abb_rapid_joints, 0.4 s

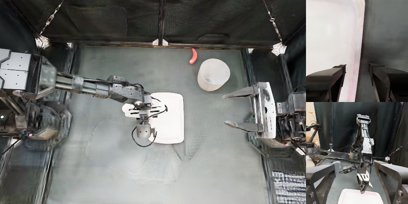R joints 1 -58 70 -4 -17 -4, -4 -178 297, -2 100 5, 99 2 13, 61. L joints 8 19 17 -1 46 92, 56 41 18, -1 -13 -99, -9 99 -13, 35. Camera -171 26 769, 36 0 -93, 3 -100 1
T_ROB_R: MoveAbsJ [0.5,-57.8,69.7,-4.3,-16.5,-3.6], vmax, fine, tool0;
T_ROB_R: g_MoveTo 61.0;
T_ROB_L: MoveAbsJ [7.8,19.4,16.7,-1.0,45.8,92.4], vmax, fine, tool0;
T_ROB_L: g_MoveTo 34.6;

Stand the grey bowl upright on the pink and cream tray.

T_ROB_L: MoveAbsJ [8.5,13.4,15.9,-1.3,51.9,81.7], vmax, fine, tool0;
T_ROB_L: g_MoveTo 61.0;
